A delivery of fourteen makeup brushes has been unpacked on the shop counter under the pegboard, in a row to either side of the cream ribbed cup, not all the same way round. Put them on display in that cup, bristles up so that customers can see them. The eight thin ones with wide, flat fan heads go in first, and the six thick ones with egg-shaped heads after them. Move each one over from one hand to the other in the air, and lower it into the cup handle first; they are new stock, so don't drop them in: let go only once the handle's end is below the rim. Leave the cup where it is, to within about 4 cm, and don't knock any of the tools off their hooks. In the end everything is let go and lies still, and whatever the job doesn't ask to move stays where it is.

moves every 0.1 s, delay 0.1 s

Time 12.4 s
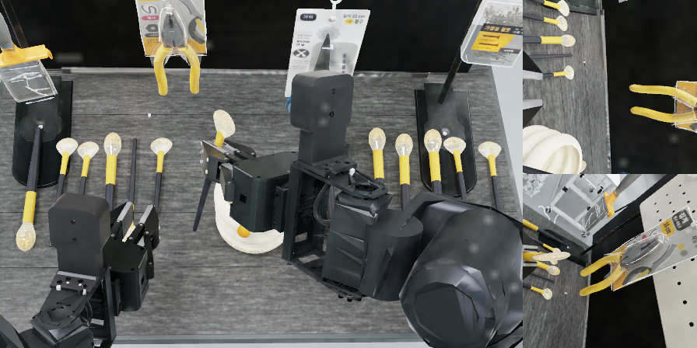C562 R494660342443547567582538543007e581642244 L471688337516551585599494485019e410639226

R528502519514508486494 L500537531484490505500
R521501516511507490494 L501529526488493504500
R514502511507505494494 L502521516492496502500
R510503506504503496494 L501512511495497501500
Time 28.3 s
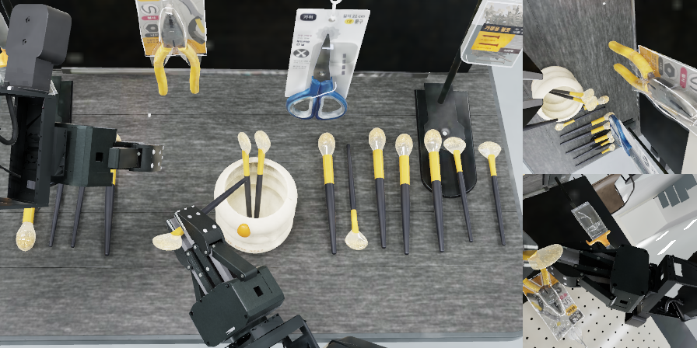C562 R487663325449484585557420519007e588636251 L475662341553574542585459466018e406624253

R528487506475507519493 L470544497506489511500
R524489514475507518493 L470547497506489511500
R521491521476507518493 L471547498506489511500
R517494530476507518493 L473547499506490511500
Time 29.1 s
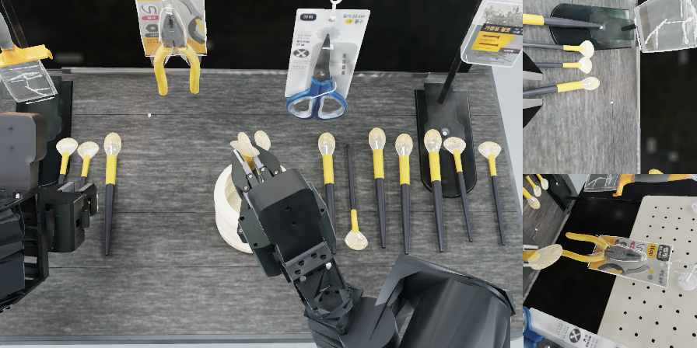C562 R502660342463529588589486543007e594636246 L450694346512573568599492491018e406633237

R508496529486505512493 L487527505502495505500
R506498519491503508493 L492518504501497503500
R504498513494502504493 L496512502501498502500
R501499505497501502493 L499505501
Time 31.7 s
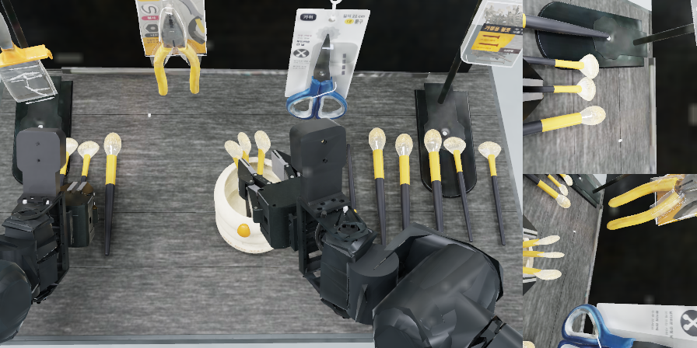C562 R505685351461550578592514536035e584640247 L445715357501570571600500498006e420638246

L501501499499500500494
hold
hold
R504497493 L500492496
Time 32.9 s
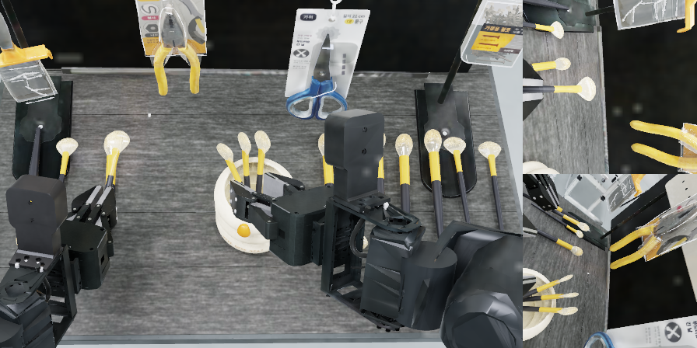C562 R501669336440554559580542543036e595637244 L462688341522542588598494479006e407637225

R476468499488492515500 L536461478521511493494
R478485504491494511500 L530468484517509494494
R479497508493495508500 L525473488514507495494
R484504507495497505500 L515482493510505497494
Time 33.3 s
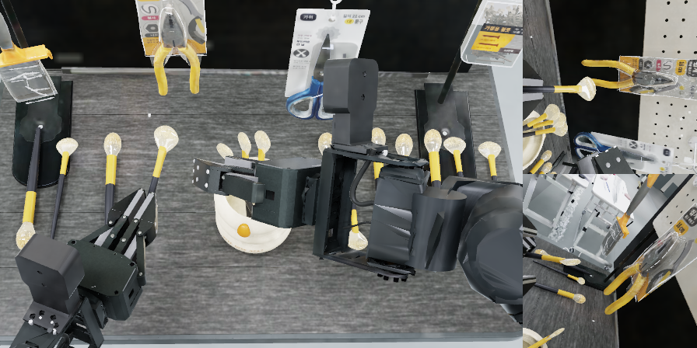C562 R492659335424548543564564542036e591634251 L476673333538513592592493462006e408639217

R488505505497498503500 L509489495506503499494
R494504502 L503495499
R498502501 L501498500
L500498501
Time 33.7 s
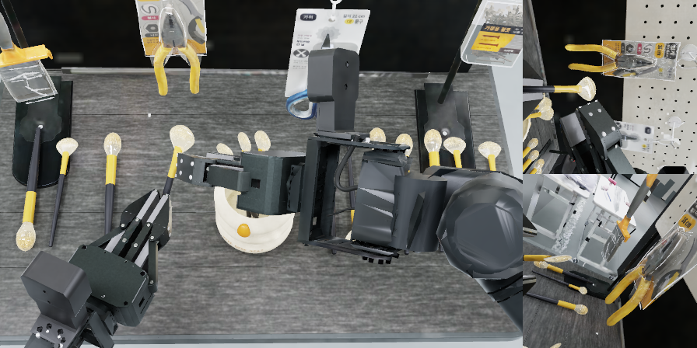C562 R488660337421547539561568541036e587634254 L479669331542506591591494458006e409640216

L499498501
L499498501
L499498501
L499498501
L499498501
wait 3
R495504501501500500486
R490508502501500500486
R485511503500500500490
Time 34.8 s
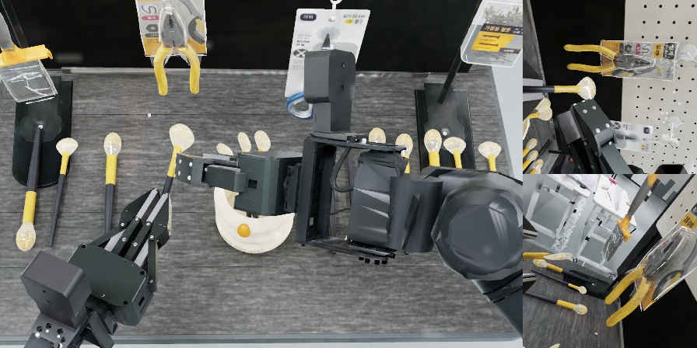C562 R487661337421547539561567542029e586634255 L479669331542505591591495459006e409640216

R482512506
R486508506
R491504504
R497501503500501500477
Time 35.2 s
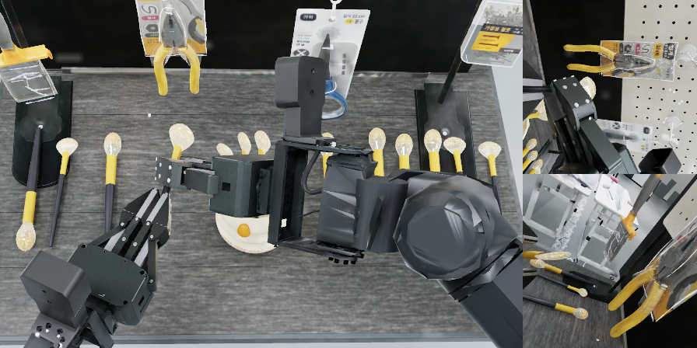C562 R481665339421547539561567542023e581634256 L479669331542505591591495459006e409640216

R498500501500500500477
R500500501500500500487e503497503
R501501502500501500494
R502501501500501500494
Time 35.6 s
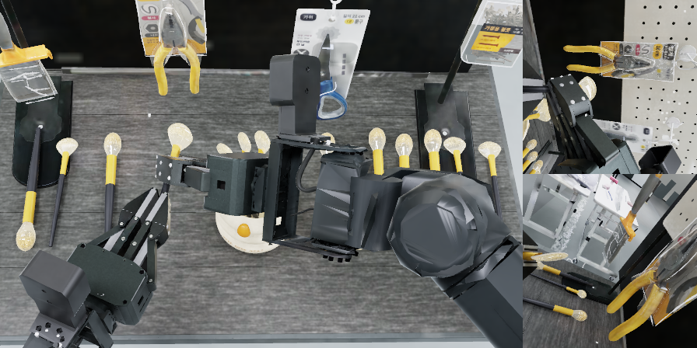C562 R480665339421547539560568542007e580634257 L479669332541505591591495459007e409640216

R502501501500501500494
R502501501 L501500500500500499514
L501500500500500499514
L501501500500500500511
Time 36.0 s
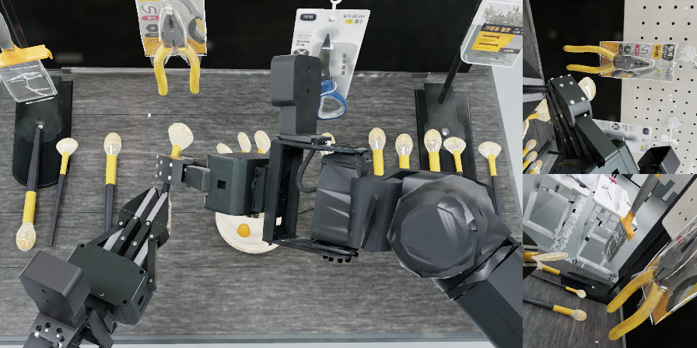C562 R480665340421547540561568542007e581633257 L479668332542505591591494459012e409640216

hold
hold
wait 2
L497496493
L493492486
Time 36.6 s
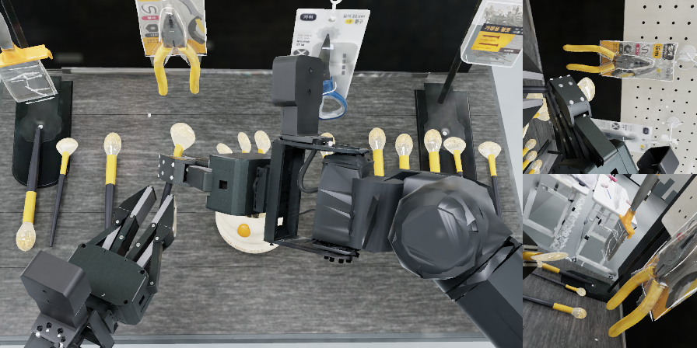C562 R480666340421547540561568541007e581633257 L479668331542505591591495459019e408640216

R503497501502501498494 L483498489495498501500
R506496502504502496494 L475506495491496502500
R514492503510505491494 L463518508484492505500
R521489504515508487494 L453530517478489507500
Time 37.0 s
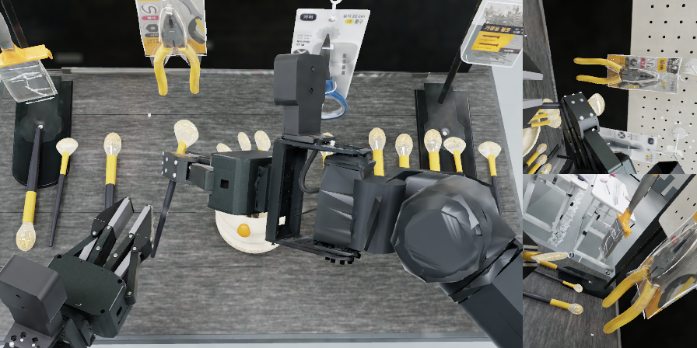C562 R483664341425549544565562543007e583633256 L472671328537516591593492464019e403635214

R525488507518509484494e520498493 L450533524478488508500
R528490509519510482494e518497495 L450534528478487508500
R528493514519510482494 L454539530479488507500
R525496517518509484494 L458538533481489506500
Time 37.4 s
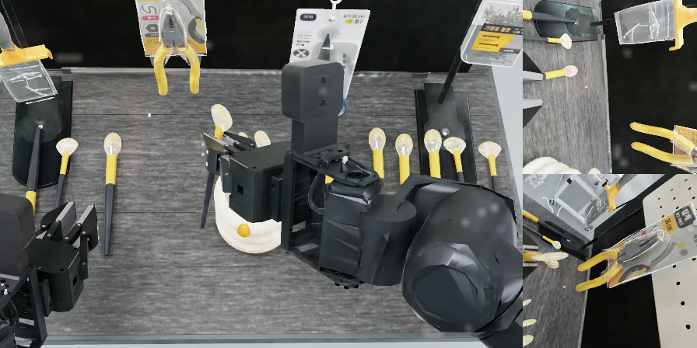C562 R494660345445550567584533544007e589633253 L452688336518551584598494483019e400632221

R521501516515508486494 L467536529485491505500
R517501514512506489494 L475530526488493504500
R510501510508504493494 L485522517491495503500
R508502507505503495494 L491511512495497501500e512504514
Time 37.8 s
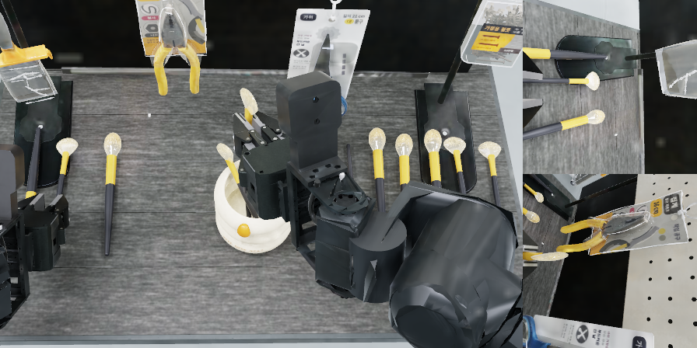C562 R502660351461543581592509539007e590633253 L439703346504569573600499496019e406635233

R504501504502502498494 L496504506
R501499502 L498501503
L499499502
hold
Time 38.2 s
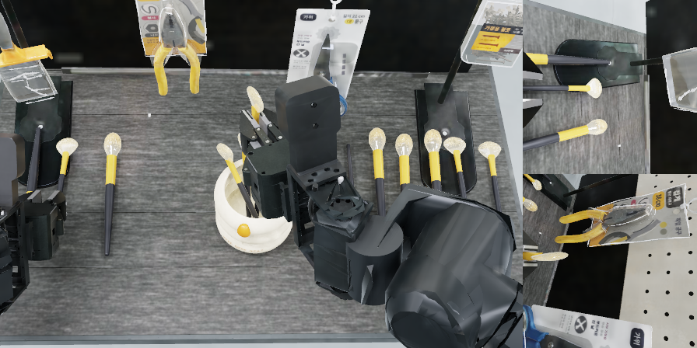C562 R503660352464542583593505537007e590633253 L438705348502571570600499497019e408635236

hold
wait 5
R500509500499500499494 L500502504
R500517499498500499494 L500504508
R499529498497499499494 L501508516
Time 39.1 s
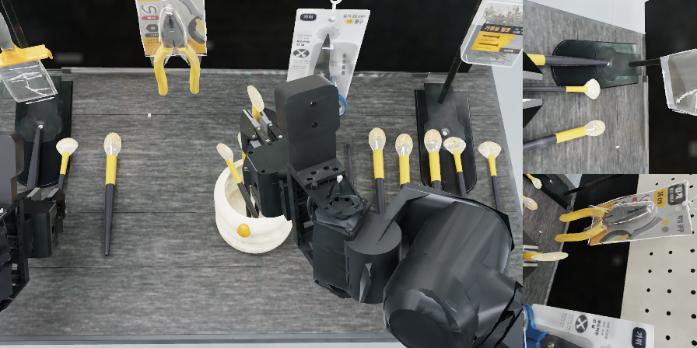C562 R503662352465543583593505537007e589634253 L438705350502571571600499498019e409636238

R499536497495499500494 L502512521501500501500
R499540496495500499494 L502514518
R499537496495500499494 L502517511
R498532496496500500494 L501516504
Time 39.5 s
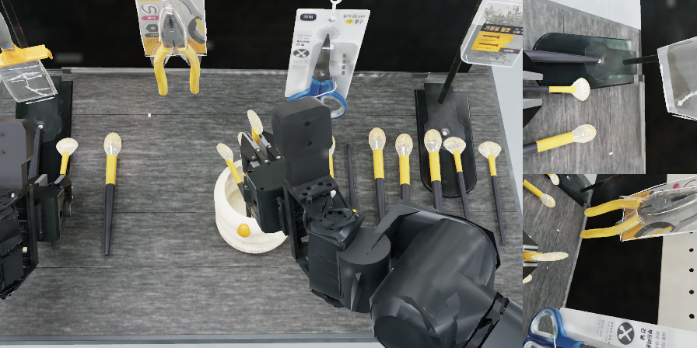C562 R503675352465548581593506537007e587636252 L438710357502570572600500498019e415637243

R499526498497500500494 L501514501
R499519497 L501510499
R499512498498500500494 L501507499
R499505498499500500531 L501503499499500500481
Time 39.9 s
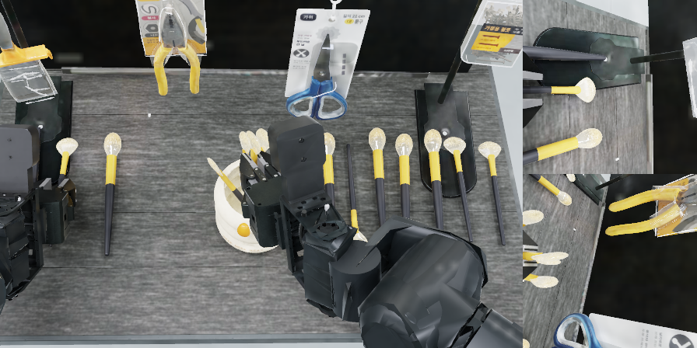C562 R503684351466551579593507536007e584637251 L438714358501570571600500498019e417637245

R498502499500499500531 L501502499499500500481
R499501499500499500524 L501501499500500500490
R500501499500500500507 L501501499500500500493
L501501499500500500493
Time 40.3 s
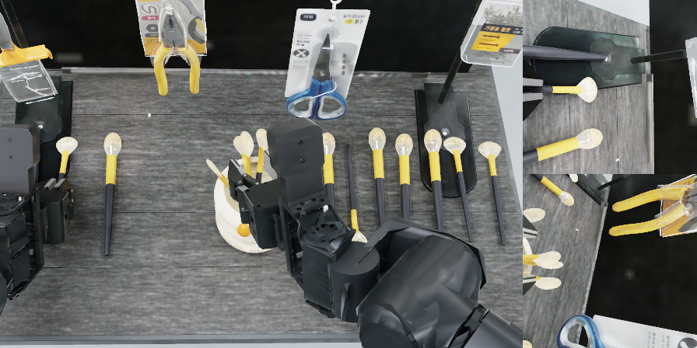C562 R503685351465552578593507536035e584637251 L438715358501570571600500498007e418637245

L501501499500500500493
L501501499
hold
R503497492 L501492496
R506494486 L501482493
R508491478498499501500 L508470485505503499493
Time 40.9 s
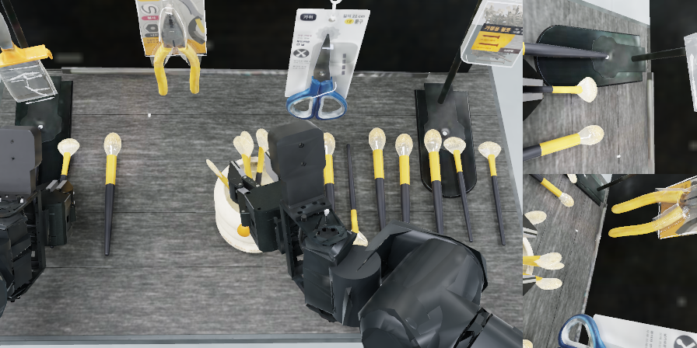C562 R503684350465551579593507536035e584637250 L439714357502570571600500498007e417637244

R508486474497498503500 L517462479510505497493
R500474476492494510500 L531462469515508495493
R492465479486491516500 L540461466519510494493
R486456488485490519500 L546462466521512494493
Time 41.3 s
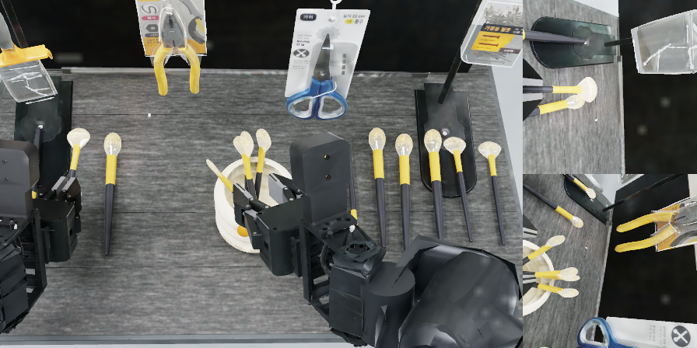C562 R503677339455555570589521541035e593636247 L448696348511556582599496489007e408637231

R483454494485490521500 L548462469521513493493
R482461498486491519500 L548463472521513493493
R483469501487492516500 L546463476521512494493e510509478
R481485504490494513500 L539469480517510494493e513510484
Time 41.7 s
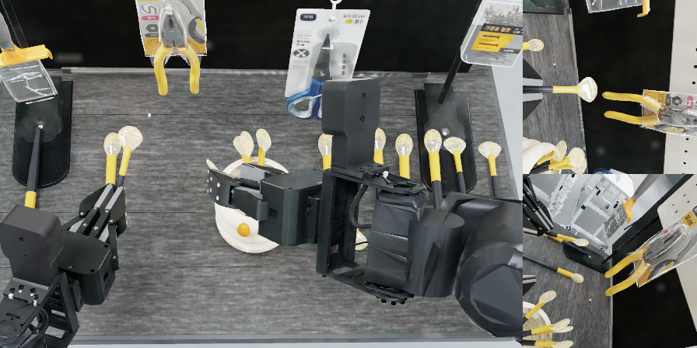C562 R496661334431552550572554544036e596632250 L467679337531525592595494470007e406638219

R481497509492496510500 L531474485514507495493
R485505507494497506500 L519483491509504497493
R489504506497498503500 L513492494505503498493
R494503503 L505497498503502499493
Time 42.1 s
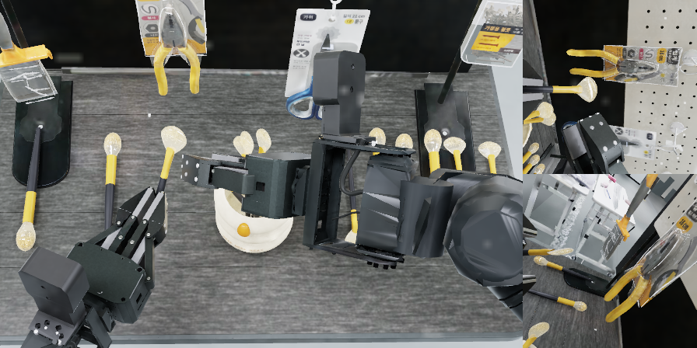C562 R489660337422547541562567542036e591631255 L478669332540507591592494460007e410641215

R497501501 L502500499
hold
hold
hold
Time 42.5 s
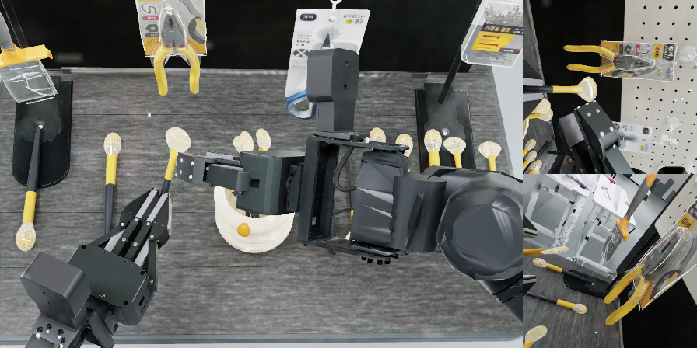C562 R488660337421547540561568541036e589631256 L479669332541505591591494459007e411641215

R495504499501499500487
R489507499502499500487
R483510501501500499491
R480512503501500499500
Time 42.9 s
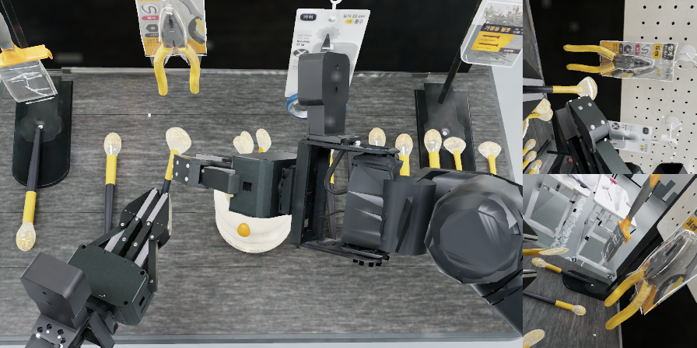C562 R485662337421547540561566543025e588632256 L479669332542504591591494459007e411641215

R484508504
R490505503
R496501503500500501476
R499500502500500501476
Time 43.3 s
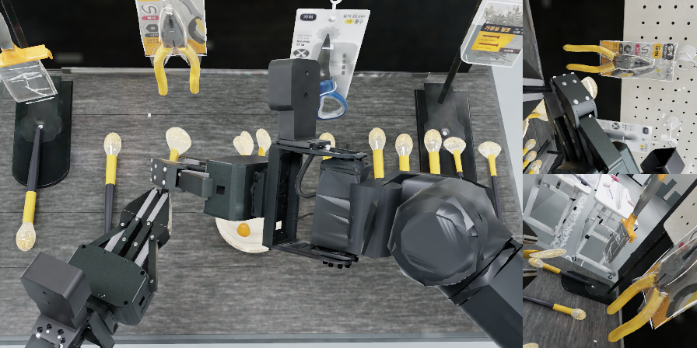C562 R480665338421547540561566544019e583632257 L479669332542504591591495459007e411641215

R500499501500500500487
R501500502500500500494
R501500502500500500494
R501500501500501500494
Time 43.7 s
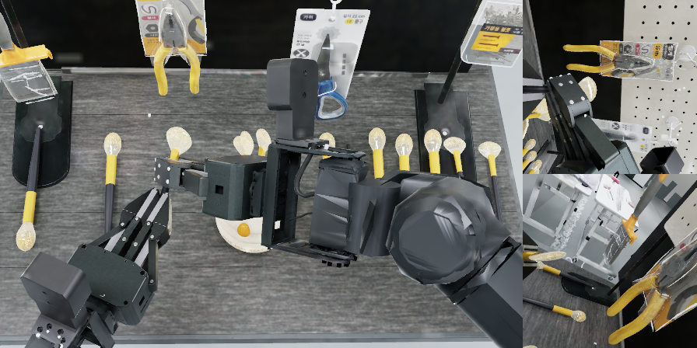C562 R479665338421546540561566544007e583632258 L479669332542504591591495459007e411641215

L500500500500500500514
L500500500500500500513
L500500500500500500511
hold
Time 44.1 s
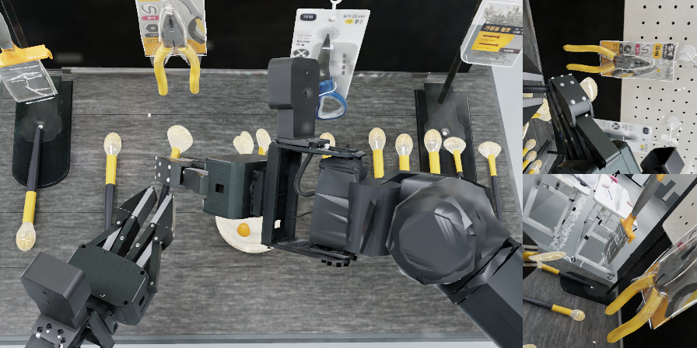C562 R480665339421546540561566544007e582632258 L479669332542504591591495459016e411641215

hold
hold
hold
L498497495500500500517
L495494490500500500517
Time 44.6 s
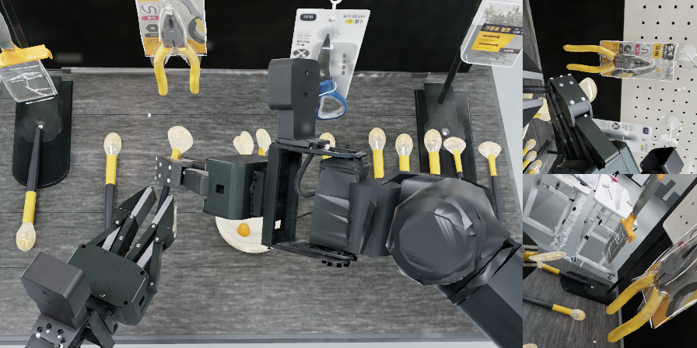C562 R480665339421546540561566543007e583632258 L479668331542504591591495458021e410641215

R505497501503501497494 L491493488497500501512
R510495503506503494494e511497499 L488493489494501502500
R521490506513508489494 L485494495487503503500
R530486507519511484494 L482497501481504505500
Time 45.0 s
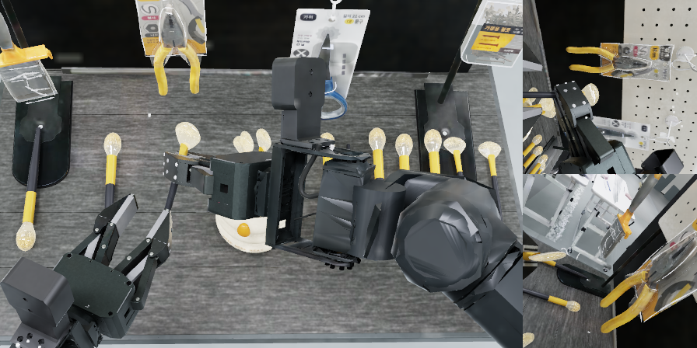C562 R482664340424548544565562544007e584632257 L477666327543509590590494458035e405637212

R534488511522512482494 L482494506480505506500
R535494516522512480494 L483494509479505506500
R530500518519511483494 L485493510483505505500
R523502517516509487494 L487491511488504504500
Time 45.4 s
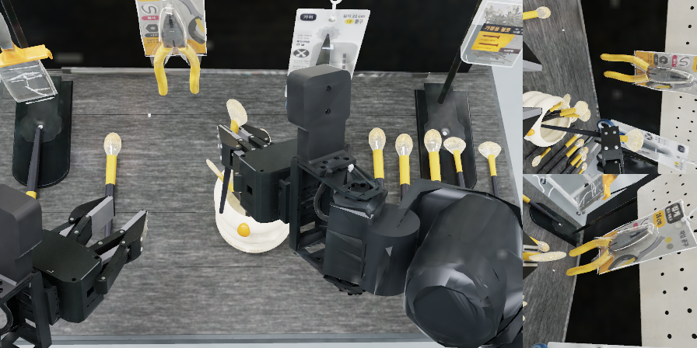C562 R498660347451546574587523543007e592632253 L470668328547543577588485454035e393625220

R515504511510506491494 L492495508492502503500
R510505507505503494494 L494496507495501502500
R505503504502501497494 L496498504
R503501502 L497498503
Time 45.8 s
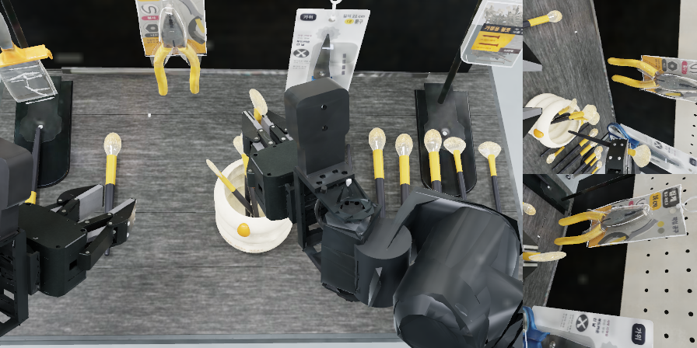C562 R504660351462541583592507538007e592632253 L467666330548553570587482453036e390621225

hold
hold
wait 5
R500509500499501500494
R500517499498501500494
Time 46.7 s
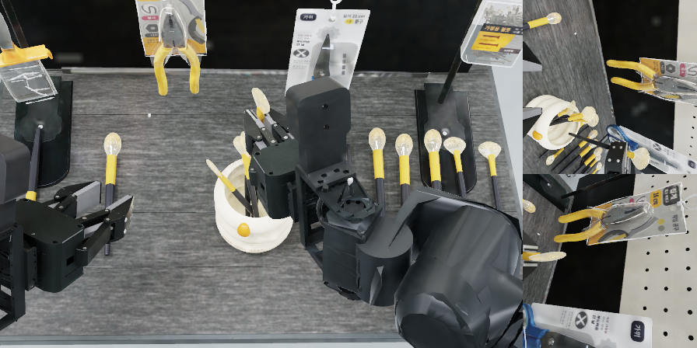C562 R505661352463541583592507538007e592632253 L467666330548553570587482453036e390621226

R498529497496500500494
R498535497495499500494
R499538497495500500494
R499536497496500500494
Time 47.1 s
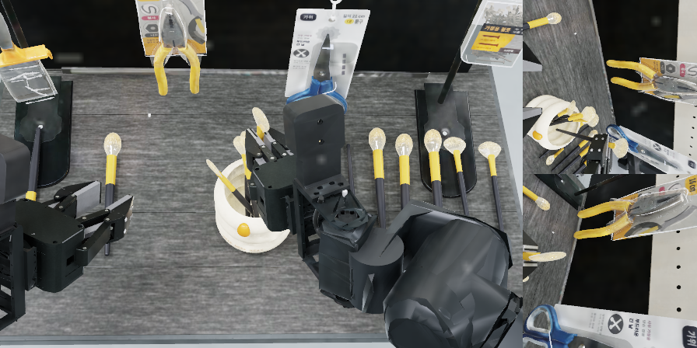C562 R505670352463545582592508537007e590634252 L467666330548553570587482453036e390621226

R498531496496500500494
R498526496496500500494
R498516498
R498511498
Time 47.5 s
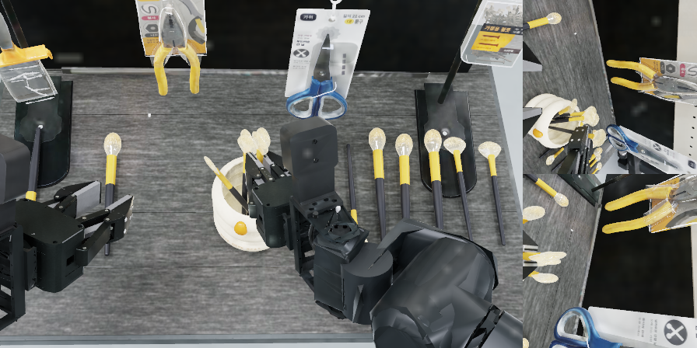C562 R505683351464549579593510536007e587636251 L467666330548553570587482453036e390621226

R498505499499500500531
R498502498499500500531
R498500500500500501524
R499499500500500501507
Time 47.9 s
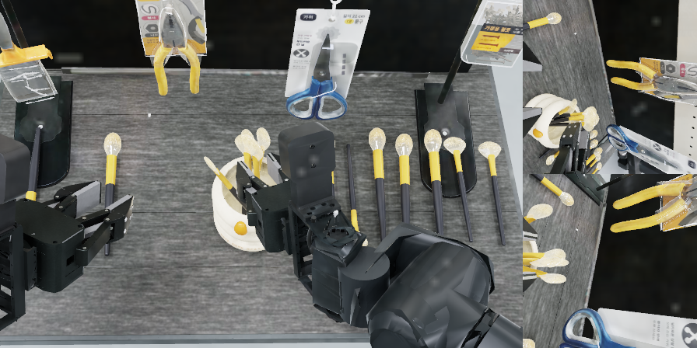C562 R505685351464550579593510536032e586636251 L467666330548553570587482453036e390621226

hold
hold
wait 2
R503497492
R507494484
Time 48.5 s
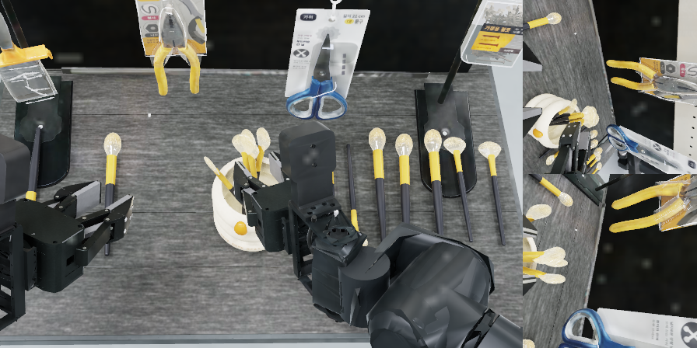C562 R505685350464550579593510536036e587637250 L467666330548553570587482453036e390621226

R520493477500502499500
R530493473499505498500
R549498479498511496500
R561502486497516495500
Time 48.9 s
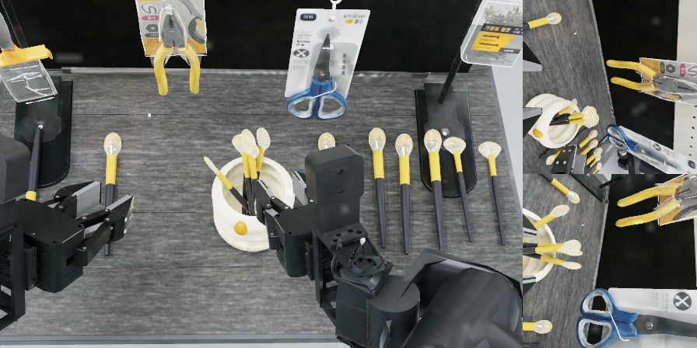C562 R514682341469551580595509531036e596636244 L467666330548553570587482453036e390621226

R565509492496517494484e520500477
R561514494495517494484e513501480
R543525498492513495489
R526534500491509496500
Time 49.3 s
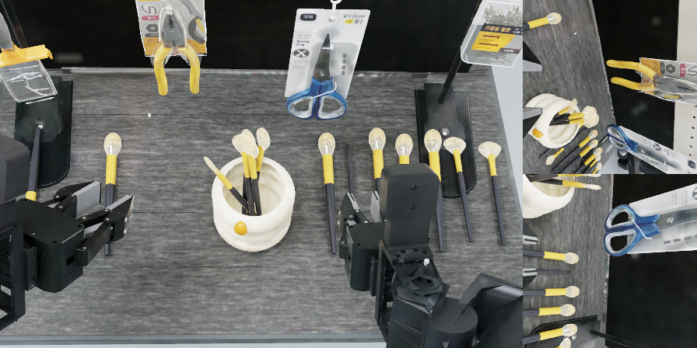C562 R538686338493558581600502507022e603636237 L467666330548553570587482453036e390621226

R508539503490505498500
R495542504490502499500
R492530505493500500500
R495519503495500500500
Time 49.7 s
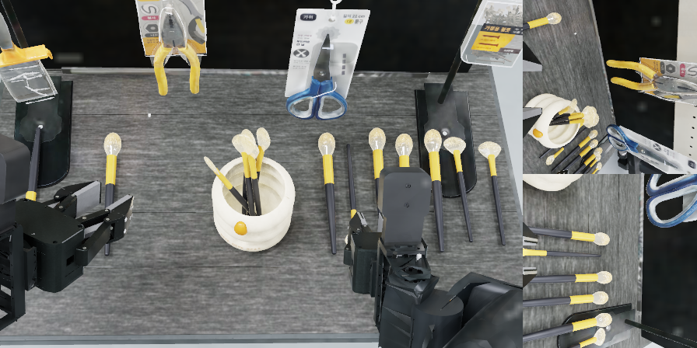C562 R541701339499569573600500501021e598638239 L467666330548553570587482453036e390621226

R499508502
R499502501
hold
hold
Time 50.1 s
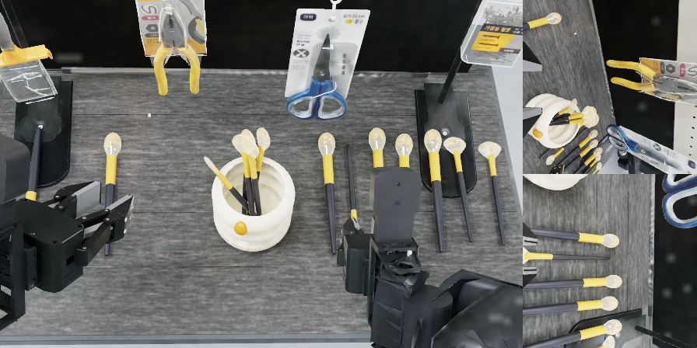C562 R540705339499571570600500501021e595639241 L467666330548553570587482453036e390621226

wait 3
R499501511
R499503521
R499502532
R500502535
R499500533
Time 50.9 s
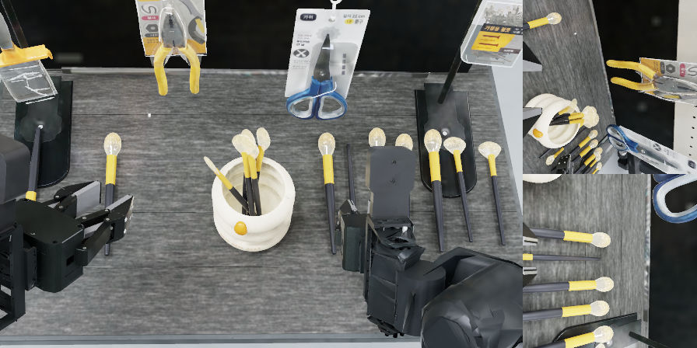C562 R539706346499571570600501501021e591638245 L467666330548553570587482453036e390621226

R500499521
R500503516501500499500
R500507515
R500506515
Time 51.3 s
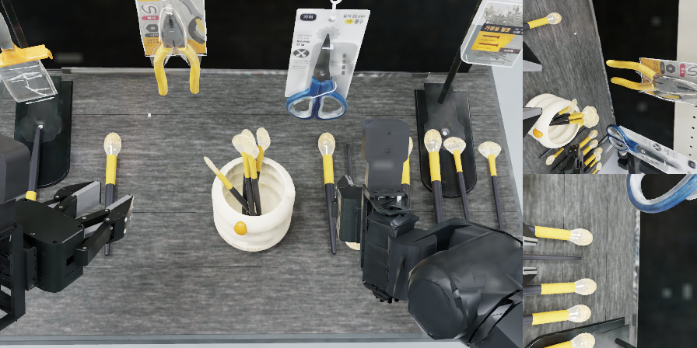C562 R539708356499571570600500501021e584636252 L467666330548553570587482453036e390621226

R500503513
R501502510
R500503505
R500505502
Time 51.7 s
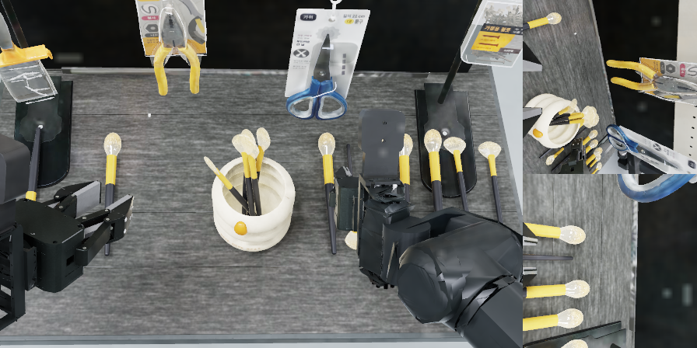C562 R539710360499571570600500501021e580635255 L467666330548553570587482453036e390621226

R500507501
R500507501
R501507501
R501504501
